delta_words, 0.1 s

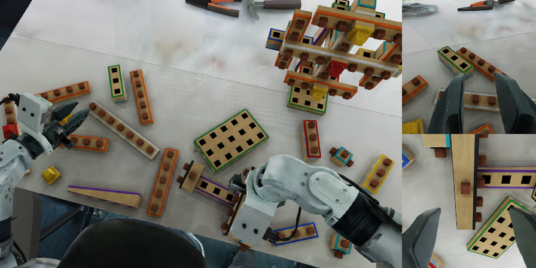R 94 575 108, -11 99 4, -91 -11 41, 66. L -250 543 279, 51 32 80, 85 -2 -53, 27. Camera 687, 0 92 38, 100 0 0

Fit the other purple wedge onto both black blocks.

R open 1 L right 0 open 2
